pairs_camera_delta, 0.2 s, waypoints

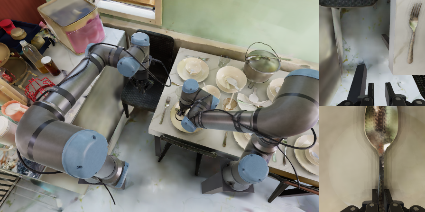R 151 47 1156, 0 49 87, -60 69 -39, 11. L -96 -83 985, -5 60 80, 95 27 -15, 19. Camera 1049, 0 -49 -87

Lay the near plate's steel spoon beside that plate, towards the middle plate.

R: position x=+1 y=-4 z=-9 rotation rx=+0.6 ry=-0.2 rz=+0.4 grip=-11 | L: position x=+0 y=+0 z=+0 rotation rx=-0.1 ry=-0.1 rz=+0.0 grip=+1
